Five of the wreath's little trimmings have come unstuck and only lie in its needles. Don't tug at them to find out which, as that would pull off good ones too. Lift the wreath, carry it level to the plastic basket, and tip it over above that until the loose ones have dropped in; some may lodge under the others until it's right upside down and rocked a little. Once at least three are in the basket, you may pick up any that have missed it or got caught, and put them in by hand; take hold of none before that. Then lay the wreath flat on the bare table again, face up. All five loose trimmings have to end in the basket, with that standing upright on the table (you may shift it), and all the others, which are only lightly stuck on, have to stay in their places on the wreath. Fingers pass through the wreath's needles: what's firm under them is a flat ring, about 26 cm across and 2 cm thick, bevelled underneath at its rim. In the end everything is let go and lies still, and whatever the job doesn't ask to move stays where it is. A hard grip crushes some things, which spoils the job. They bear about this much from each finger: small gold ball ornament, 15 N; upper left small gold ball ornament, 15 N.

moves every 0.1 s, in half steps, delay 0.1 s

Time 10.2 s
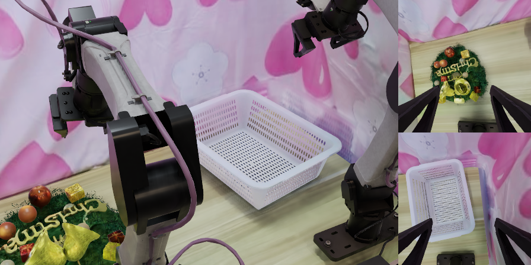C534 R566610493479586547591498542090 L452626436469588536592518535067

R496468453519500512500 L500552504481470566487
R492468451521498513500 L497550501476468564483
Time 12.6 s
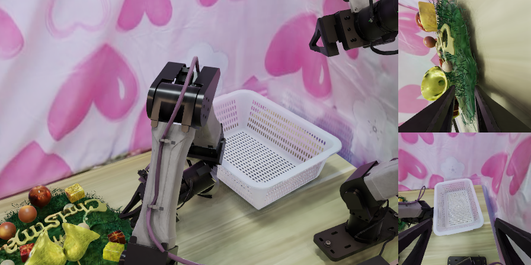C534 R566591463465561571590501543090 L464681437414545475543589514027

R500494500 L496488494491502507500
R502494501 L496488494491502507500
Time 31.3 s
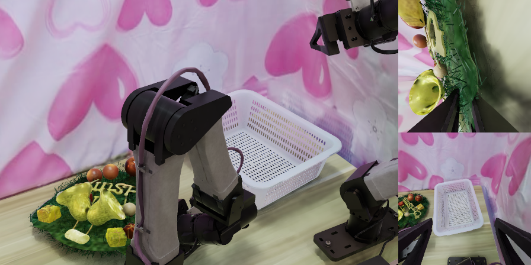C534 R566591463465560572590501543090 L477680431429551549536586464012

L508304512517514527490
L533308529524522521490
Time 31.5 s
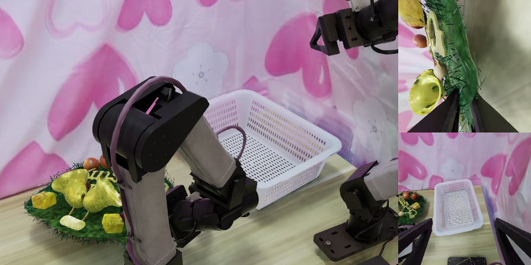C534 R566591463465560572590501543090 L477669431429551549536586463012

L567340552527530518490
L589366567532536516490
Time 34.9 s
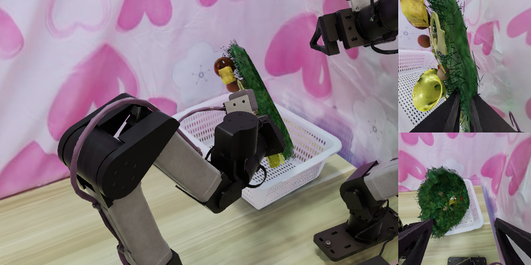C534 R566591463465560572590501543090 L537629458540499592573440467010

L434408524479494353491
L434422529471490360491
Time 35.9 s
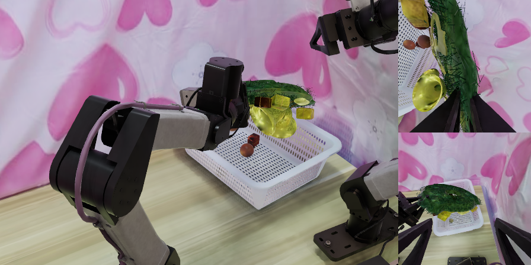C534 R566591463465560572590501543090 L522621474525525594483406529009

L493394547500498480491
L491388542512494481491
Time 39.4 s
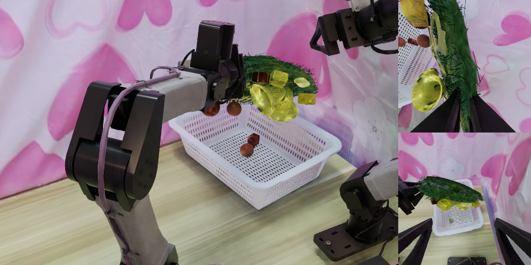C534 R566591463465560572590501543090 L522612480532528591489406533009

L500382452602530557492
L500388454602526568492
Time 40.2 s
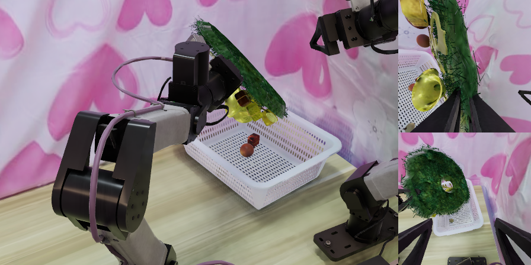C534 R566591463465560572590501543090 L522609471550508586559424473009

L468460463564486602492
L460472462554478605492
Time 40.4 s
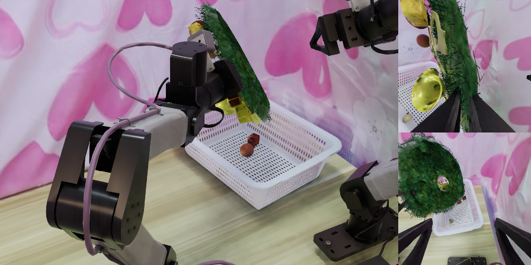C534 R566591463465560572590501543090 L520608468549508587574444463009

L450480464546468608492
L443484461537462609492
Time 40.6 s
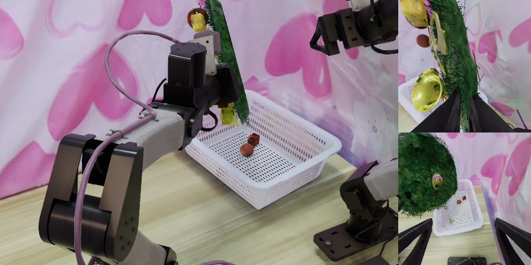C534 R566591463465560572590501543090 L518608465545512589586469460009

L432486461533456609492
L416492458525448608492
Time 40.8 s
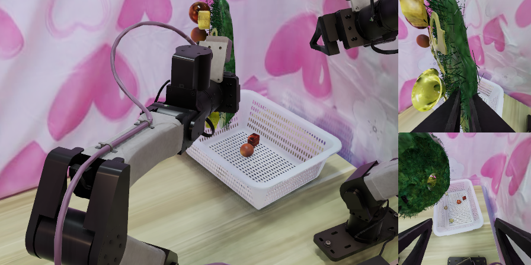C534 R566591463465560572590501543090 L516610461537517591593496463009

L406496455519444605492
L398510449510440602492
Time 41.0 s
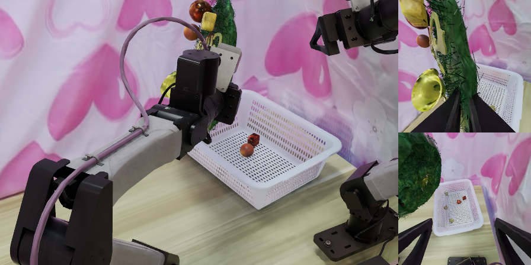C534 R566591463465560572590501543090 L513612457526522594593523469009

L389524445502436600492
L380542439492432596492
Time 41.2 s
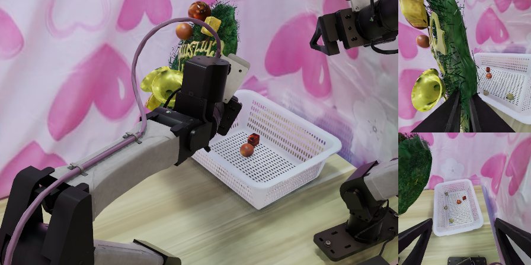C534 R566591463465560572590501543090 L509615453511526596586546477009

L373554434486428596492
L371560431484428591492
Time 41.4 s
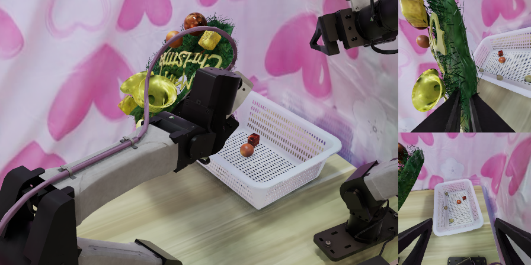C534 R566591463465560572590501543090 L503620448494531595574565483009

L369564430484428586492
L379572441486432576492
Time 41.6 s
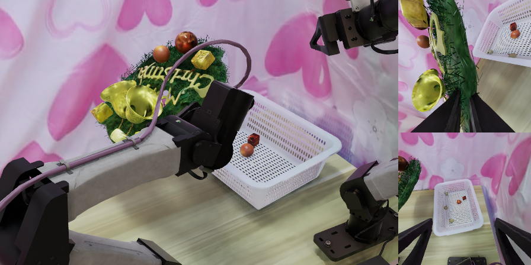C534 R566591463465560572590501543090 L497627444476535591559579485008

L393576451489436569492
L420586464494446550492
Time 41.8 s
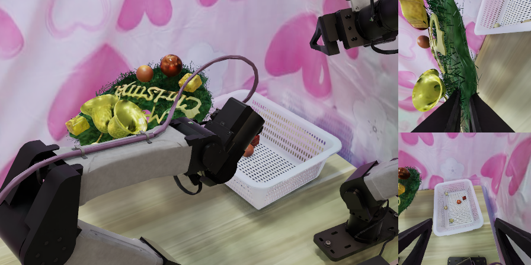C534 R566591463465560572590501543090 L490636440458538582546587483008

L443594476502454536492
L464596487513466521492
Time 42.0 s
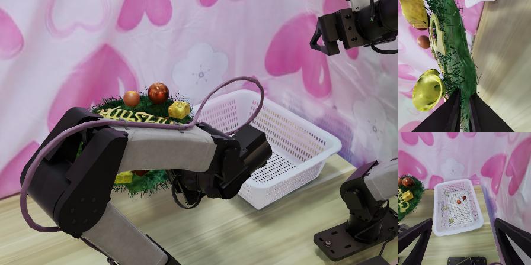C534 R566591463465560572590501543090 L486647437443541571536590477008

L482594497521474513492
L490584502522482509492
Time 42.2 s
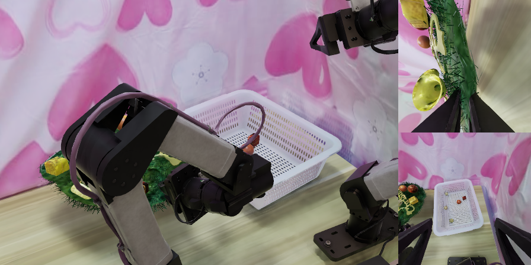C534 R566591463465560572590501543090 L484659435435541564533591475008

L497578507519488506492
L497560507518496503493
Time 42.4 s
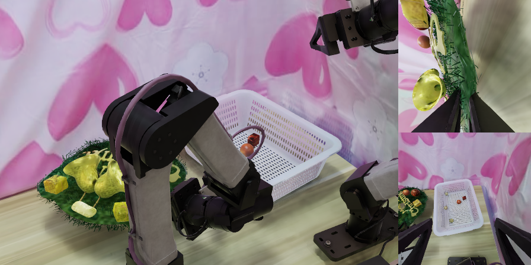C534 R566591463465560572590501543090 L483668435430540559532592475008

L495548507514500504493
L490530504510502506493
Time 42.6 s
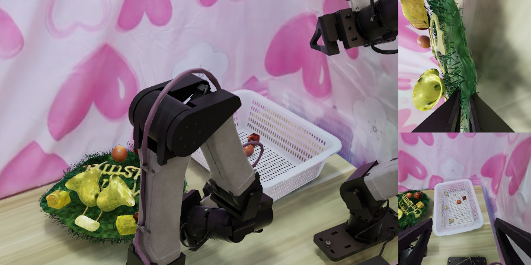C534 R566591463465560572590501543090 L484676435430542558534591476008

L486520503509502510493
L481508499505502513493
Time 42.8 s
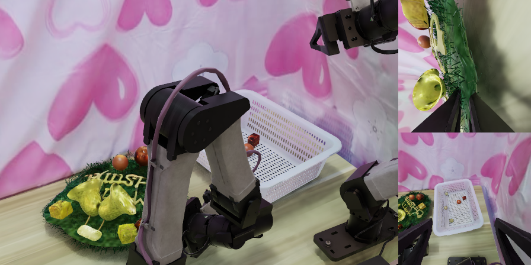C534 R566591463465560572590501543090 L484680435431544557536590476008

L478504495503502514493
L479496493501502513517
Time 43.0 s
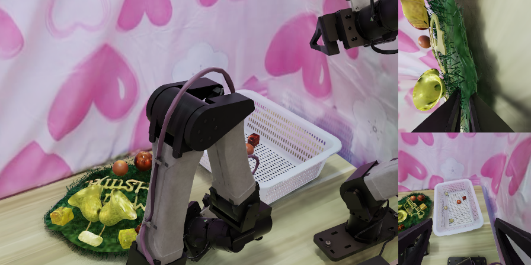C534 R566591463465560572590501543090 L484683435431545557537589475008

L482496492501500509517
L484490491502500510525
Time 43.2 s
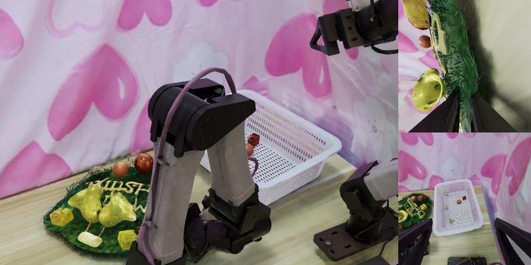C534 R566591463465560572590501543090 L484683435431545557537589474017

L486488488502500512512
L498484480502500512506
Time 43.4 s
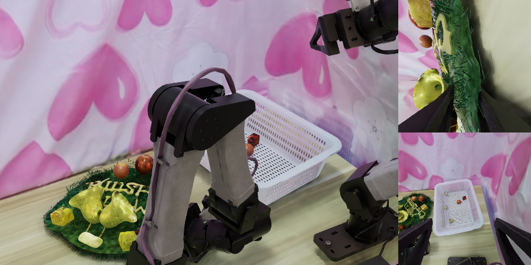C534 R566591463465560572590501543090 L484683435431545557537589475032

L510486470501500509500
L522478464499500508500
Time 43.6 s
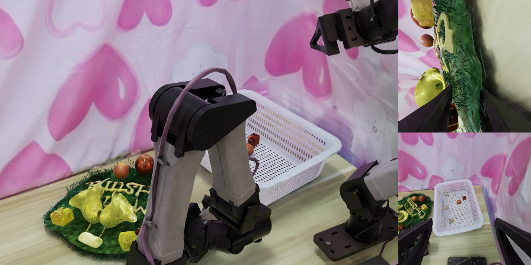C534 R566591463465560572590501543090 L485683434431544557537590475035

L521468459501498509500
L511448457501496509500
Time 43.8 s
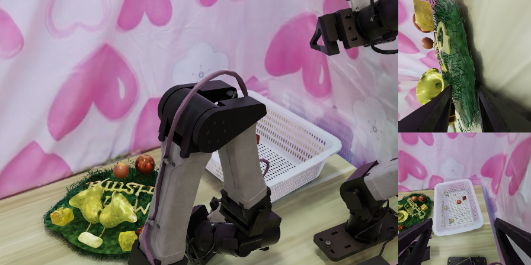C534 R566591463465560572590501543090 L489683432433545558538589474035

L502434460501496513500
L490428466500496515500
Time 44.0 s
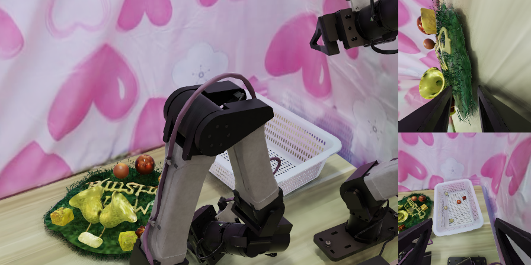C534 R566591463465560572590501543090 L492681430433546558539588474035

L484424476503496514500
L481438483503498514500
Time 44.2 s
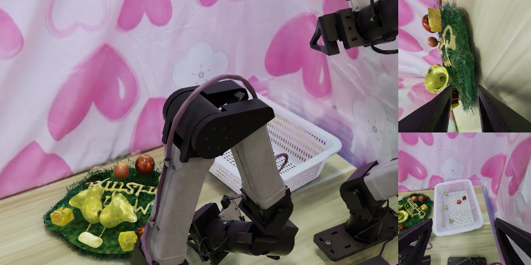C534 R566591463465560572590501543090 L493677428432546557539588474035

L479454489503500514500
L482468492501502513500
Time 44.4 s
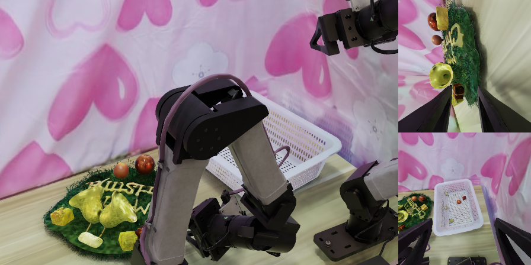C534 R566591463465560572590501543090 L493674427432546556539589475035

L485472494502502512500
L486474496504502512500
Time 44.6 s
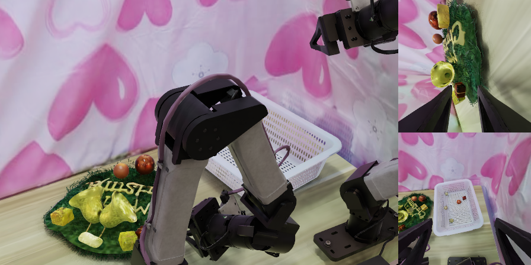C534 R566591463465560572590501543090 L493674427431546556539589475035

L486474496504502512500
L488474497504504510500
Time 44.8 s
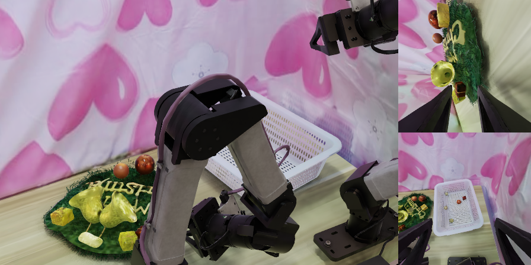C534 R566591463465560572590501543090 L492674427431546556539589475035

L488476497504504512500
L488476497504504512500
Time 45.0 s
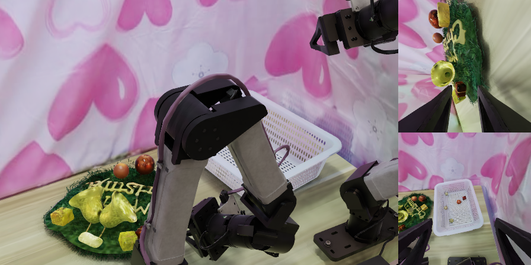C534 R566591463465560572590501543090 L492674427431546556539589475035

L488476497504504510500
L488476497504504510500
L488476497504504512500
L488476497504504512500
L488476497504504512500
L487476499504504512500
L487476499504504512500
L489478500502504510500
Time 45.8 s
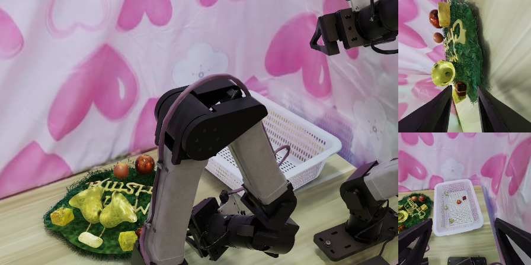C534 R566591463465560572590501543090 L492673427430546556538589475035

L489478500502504510500
L491480501502504510500
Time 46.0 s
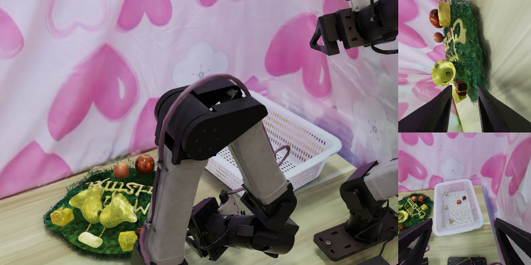C534 R566591463465560572590501543090 L492673426430545555538589475035

L491480501502504510500
L491480501502504510500
L491480501502504510500
L491480501502504510500
L491482501503504508500
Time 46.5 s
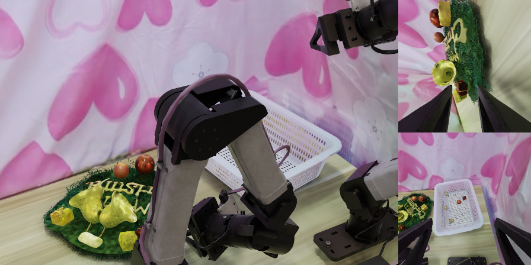C534 R566591463465560572590501543090 L492673426430545555537589474035

L495484502504504506500
L497490503505502504500
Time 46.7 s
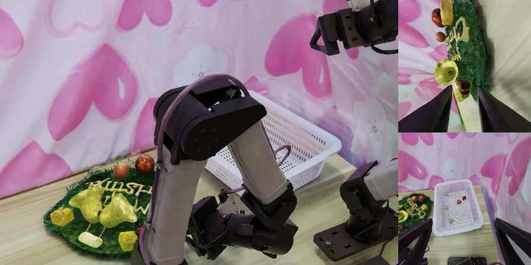C534 R566591463465560572590501543090 L491672426430544556536590474035

L497494501
L497496501
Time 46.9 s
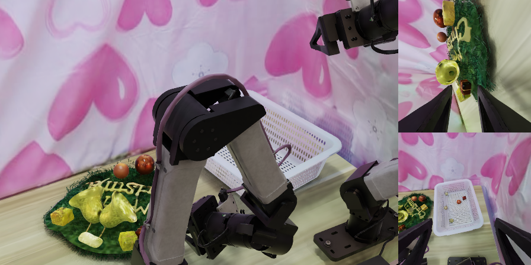C534 R566591463465560572590501543090 L491671426429543556535590475035

L497496501
L498496504
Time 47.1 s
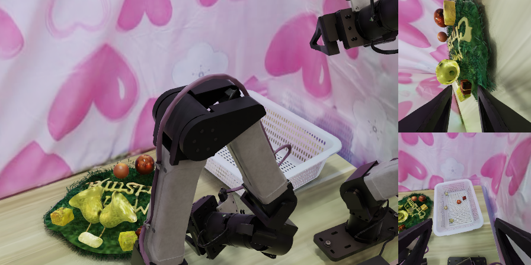C534 R566591463465560572590501543090 L491671426429543556535590475035

L498496504
L499498502
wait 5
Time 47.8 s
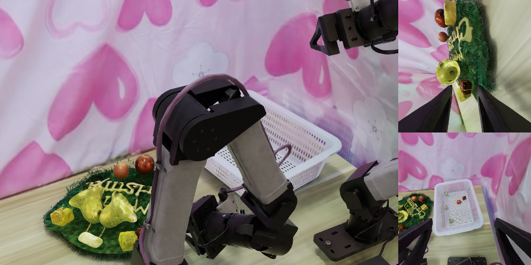C534 R566591463465560572590501543090 L491671426429543557535590476035

hold
hold
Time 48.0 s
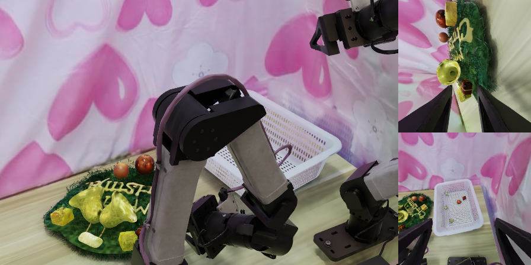C534 R566591463465560572590501543090 L491671426430542557535591476035

hold
hold
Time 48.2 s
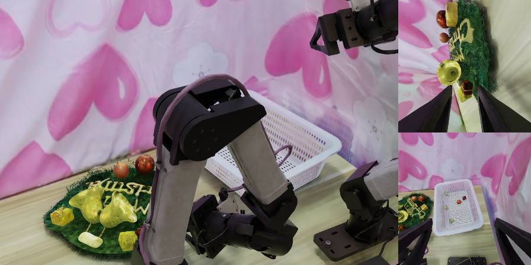C534 R566591463465560572590501543090 L491671427430542557535591476035

done
